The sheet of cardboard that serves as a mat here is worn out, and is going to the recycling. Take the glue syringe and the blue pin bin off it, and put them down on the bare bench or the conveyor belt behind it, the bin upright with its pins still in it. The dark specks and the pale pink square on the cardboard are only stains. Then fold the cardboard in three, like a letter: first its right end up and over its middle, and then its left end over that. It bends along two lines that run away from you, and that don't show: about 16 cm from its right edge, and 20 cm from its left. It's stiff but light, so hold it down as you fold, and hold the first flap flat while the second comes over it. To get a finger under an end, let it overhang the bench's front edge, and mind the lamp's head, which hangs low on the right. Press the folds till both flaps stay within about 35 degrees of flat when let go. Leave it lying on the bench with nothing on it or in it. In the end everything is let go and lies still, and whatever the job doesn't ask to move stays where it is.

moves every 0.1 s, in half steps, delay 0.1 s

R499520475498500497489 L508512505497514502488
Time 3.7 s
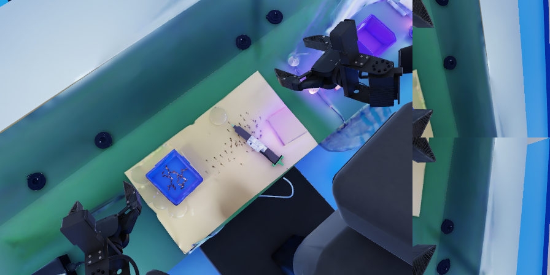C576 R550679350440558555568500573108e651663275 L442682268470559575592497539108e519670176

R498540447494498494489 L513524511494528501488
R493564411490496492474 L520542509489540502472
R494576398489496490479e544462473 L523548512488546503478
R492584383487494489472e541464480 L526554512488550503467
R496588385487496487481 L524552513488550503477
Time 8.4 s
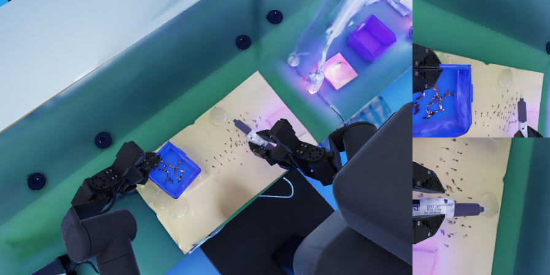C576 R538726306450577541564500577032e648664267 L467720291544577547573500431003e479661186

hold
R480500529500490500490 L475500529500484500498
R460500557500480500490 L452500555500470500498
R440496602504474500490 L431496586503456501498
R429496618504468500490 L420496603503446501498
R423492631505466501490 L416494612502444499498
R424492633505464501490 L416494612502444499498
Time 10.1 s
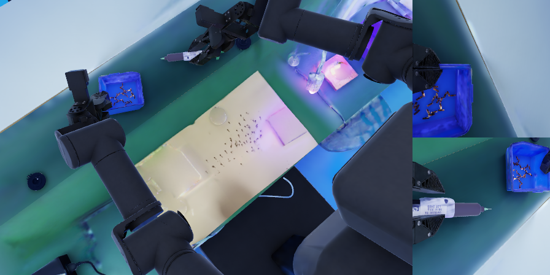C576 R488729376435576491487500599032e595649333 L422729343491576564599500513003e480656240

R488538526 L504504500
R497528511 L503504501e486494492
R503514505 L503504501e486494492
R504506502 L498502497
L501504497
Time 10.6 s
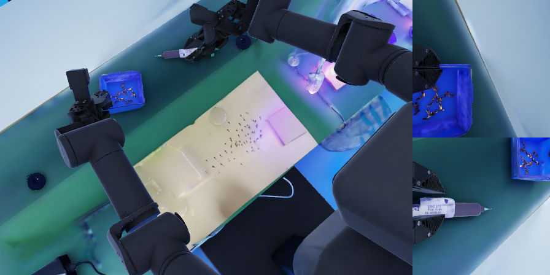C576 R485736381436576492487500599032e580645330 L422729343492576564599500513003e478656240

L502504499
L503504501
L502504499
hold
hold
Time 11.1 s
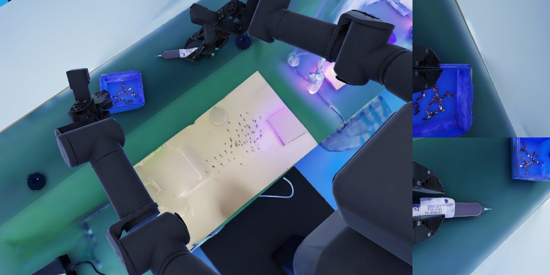C576 R485736381436576492487500599033e580645330 L422729343491576564599500513003e478656240

hold
hold
R500500500500500500527 L501502497499500498528
R500500500500500500527 L501502497499500498528
R500500500500500500524 L498494504501500502522
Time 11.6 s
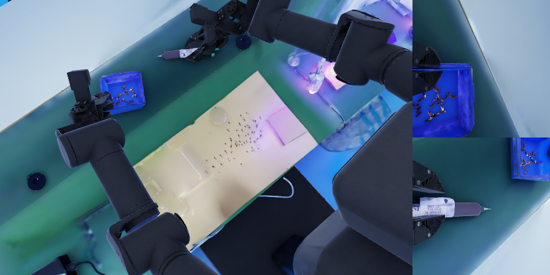C576 R485736381436576492486500599049e580645330 L423730342492577563599500513022e478656240

R502500499500500500510 L499492505501500502508
L500494504
hold
R503504501
hold
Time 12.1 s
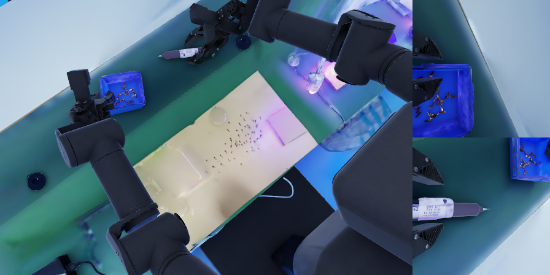C576 R485736381436576491486500599058e581645331 L422730343491577564599500513029e478656239

hold
hold
R506474499 L503478493
R514448501 L505458485
R532440488500510500492 L516452465500498500500
R545446470501520497492 L534458449498494501500
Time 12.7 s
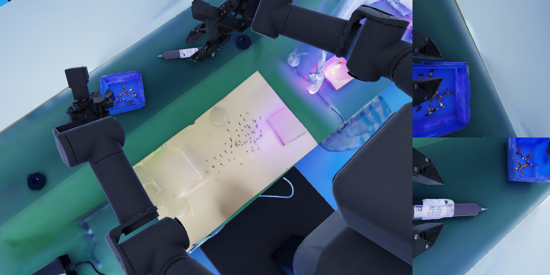C576 R487730381436577493489500599057e590647332 L424724341492577563599500513029e479658236

R563474431500532496474 L562482429496492500488
R573496409498546497478 L582500420495492499488e539548413
R581522387494552494467 L592520412495492499483e549546412
R581530390496554493477 L590530413495492499489
R564538405495548496479 L592546416493492497491
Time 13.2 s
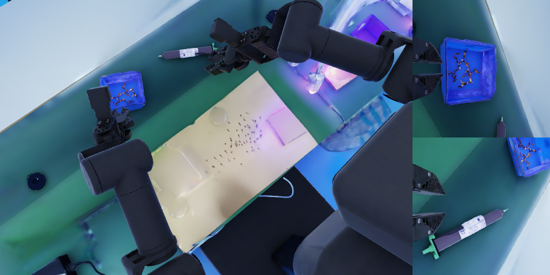C576 R505727364443580518527498596023e613660323 L441721323487579560598501521014e488669218

R552546420493540497488 L588554421493490497495
R535544453495524499489 L571556436495492496491
R516538472496510500495 L556554450496494498494
R508526498 L526544470
R503520498 L515536486e505500481
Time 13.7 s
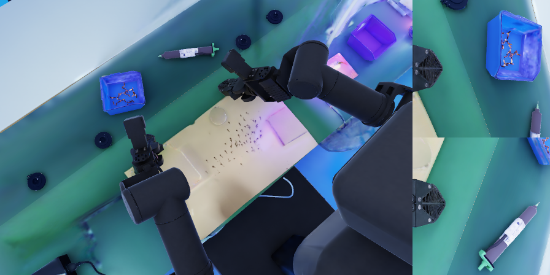C576 R514736351450582529550499587000e617671302 L458733308484582556596500527000e504675205

R501512497 L500524493e490498487
R501506497 L498518492
Re503496510 L500510496
Re503496510 L501506497
R502502503 L499504498
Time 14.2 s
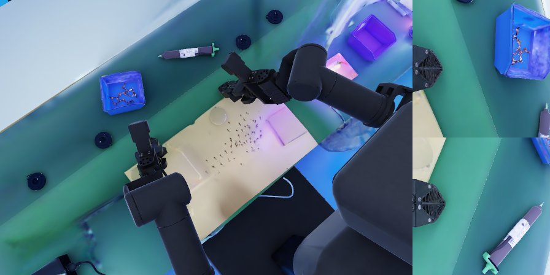C576 R514737350450582529550500587000e618671302 L459737307484582555596500527000e505675203

L499504498
hold
hold
hold
hold
hold
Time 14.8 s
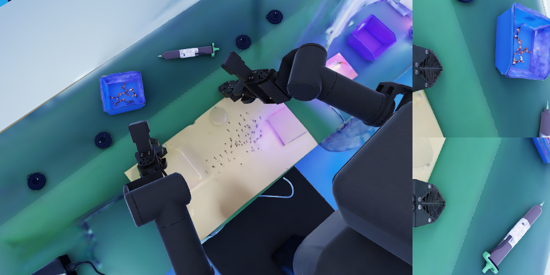C576 R514738350450582529550500587000e618671302 L459738307484582555596500527000e505675202

R504504495 L506504491
R510508489 L511506484
R519508474 L522506468
R526504466 L529502459
R530502461 L535504450
R533504459 L536504448e517492443
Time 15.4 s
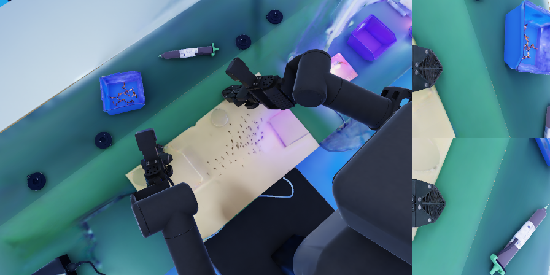C576 R517738346450581530550499587000e622671299 L464738301484581556596500527000e509675196

R533506461 L534506451e512490446
R530508465 L530504456
R519494481 L518490475
R508480493 L503476493
R512464493501500502500 L514464503506508499500
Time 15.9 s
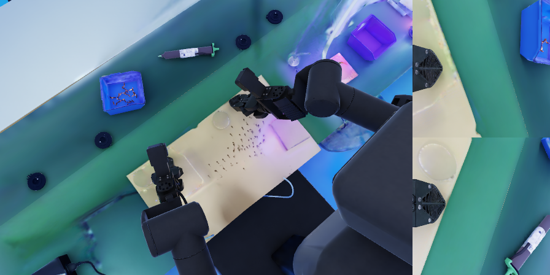C576 R523737339451582529550499587000e629671294 L471737292484582555596500527000e512673185

R518456484504500507500 L531460505512516497500
R553470452505498509500 L571478490519530496500
R576482428505498511500 L599490482525540494500
R595494410505496511500 L621506469524544493500
R601496404506496513500 L626508468524546493500
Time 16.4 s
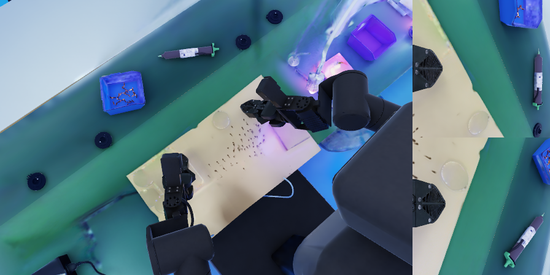C576 R532728330443576532549499587000e645665287 L486729293502571570600495502000e510667172

R604498397505494511500 L627510467525546492500
R606500394503494510500 L626508468525546492500
R610504403503496510500 L626508468525546492500
R616510409503498510500 L623506472526546493500
R626520422502500508500 L619508472525544494500
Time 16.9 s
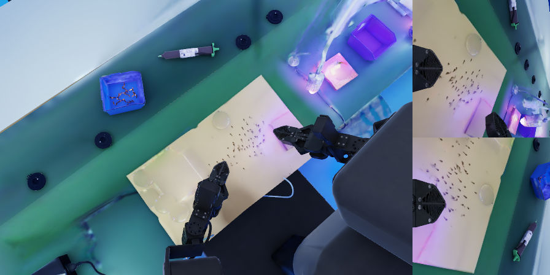C576 R558725307431562537546499589000e673639276 L522729286542548577589494455000e507659162

R630522433502502508500 L615508474525544494500
R631522439504504507500 L596516477520534495500
R630520440504504507500 L576522482514522496500
R623522444504504507500 L553524487505510497500
R616526448504502507500 L534524491
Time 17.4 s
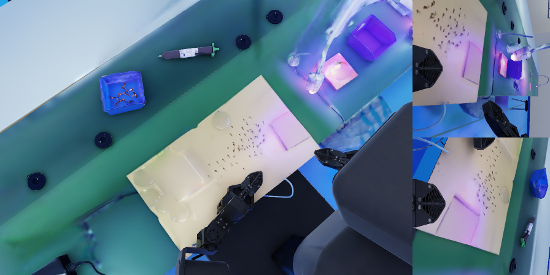C576 R588727293426553542549499587000e679627269 L545733280563534570574500433000e507662166

R583544464502502503500 L516514495
R552562478501502502500 L506504499
R517560497
R500562504
R492534510
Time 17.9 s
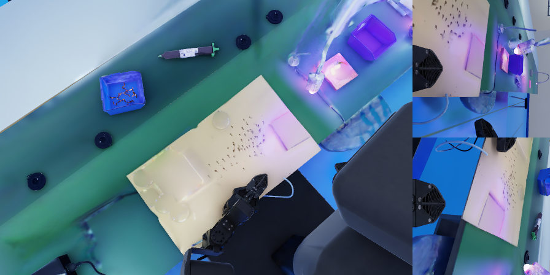C576 R601739288425550543550500587000e676632263 L547734279563534570574499433000e508663166

R494510506
R497500499
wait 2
R499476498 L485482509498498501500
R499452498 L471466518497494502500
R484438508499498498500 L436462525490482503500
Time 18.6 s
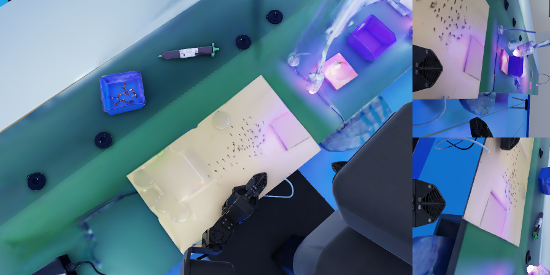C576 R600739289425550544550500586000e675634263 L545732281562535570575499434000e508662165

R467438515497498495500 L409470527481470504500
R430452535496500493500 L384480528476462507500
R401470546495500491500 L374486527474458507500
R381476558495500491500 L371488527474456507500
R375480564495500491500 L372488531475456508500
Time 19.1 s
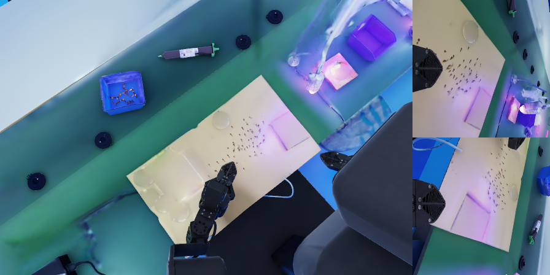C576 R585730295430558541550500587000e679627271 L518728288536553577592492462000e507660162

R372480566495500491500 L373496537475458508500
R370478567497500490500 L372500543476460507500e514548569
R370480574496500493500 L371502546478460506500e507554589
R374484581496500493500 L372504547480460505500
R381490593498500492500e404614528 L374510546479462508500
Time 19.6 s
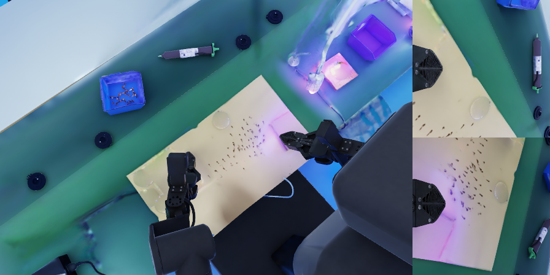C576 R556730310438570535550500587000e670643277 L486731296504573568600493501000e510668176

R386492602498502492500e387610538 L378512546479462508500
R391498610498502492500 L411516538484472505500
R395500615498502492500 L439520530491482501500
R398502609497502490500 L470528511496492500500
R400504605497502490500 L488526503
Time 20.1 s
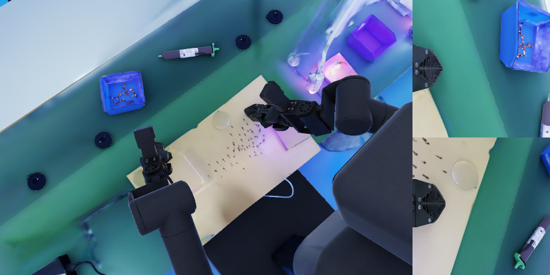C576 R531733332446578531550500587000e642667288 L463736304485582556596500526000e506675198

R421510578496500493500 L499522498
R444518555498500497500 L502516499e487496494
R473526526 L503510498e484496493
R491526508 L500510493
R500522500 L501510490
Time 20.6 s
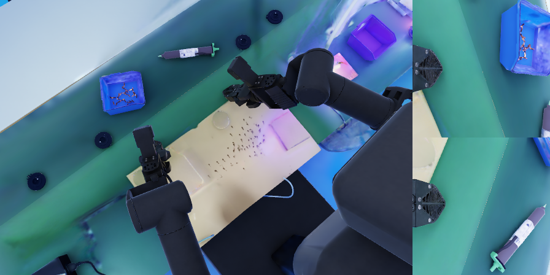C576 R517737347450581529550500586000e622671299 L462739305484581557596500527000e505674198

R502516499 L501510490
R504512500 L501510490
R508512498 L501510490
R508512498 L502510492
R510512497 L502508492
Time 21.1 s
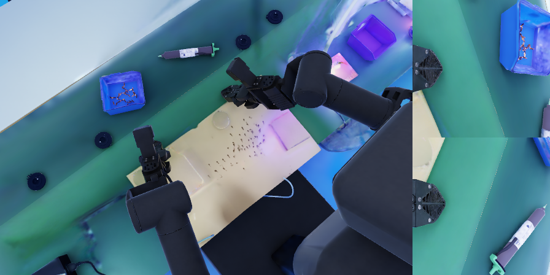C576 R516738347449581530550500586000e622671299 L462739305484581557596500527000e505674197

R510512497 L502508492
R510512497 L502508492
R510512497 L502508492
R510512497 L502508492
R510512497 L502508492
R510512497 L502508492
R510512497 L502508492
R510512497 L502508492
R510512497 L502508492
R512510493 L505508485
R516506488 L511506479
R523506479 L521506469
R527506474 L527506460
R529506471 L531506455
R530506468 L535508453
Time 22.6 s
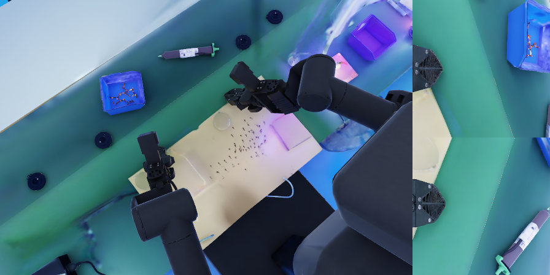C576 R519738344449581530550500587000e625671297 L465739300484581556596500527000e507674193

R526506470 L532506457
R523506472 L530506461e508490460
R500500500500500500500 L500500500500500500500
R500500500 L500500500
hold
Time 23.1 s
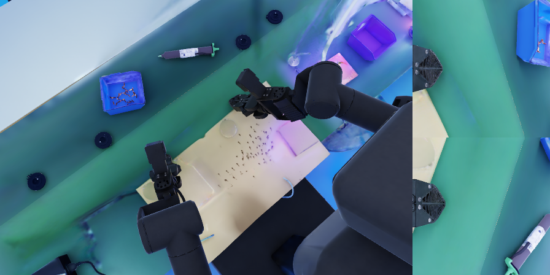C576 R522738340449581530550500587000e629671294 L469739295484581556596500527000e509673187

R502500496 L509500495
hold
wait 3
R499486503 L498486504
R498472504 L496470505
R505458497502500503500 L512458509507508500500
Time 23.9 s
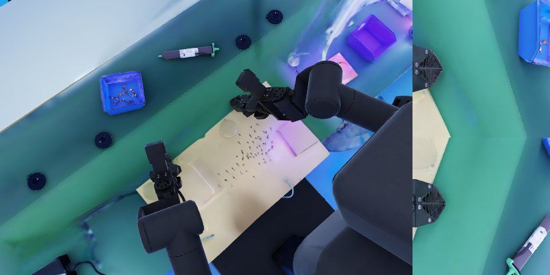C576 R523738339450582529550499587000e630671294 L470738294484582555596500527000e509672186

R514452489504500507500 L531454512513516499500
R549470457506498510500 L571472494521530496500
R572482430506498513500 L601484485527540495500
R593496406505496511500 L624502469526546493500
R596496404505496511500 L630502471526548493500
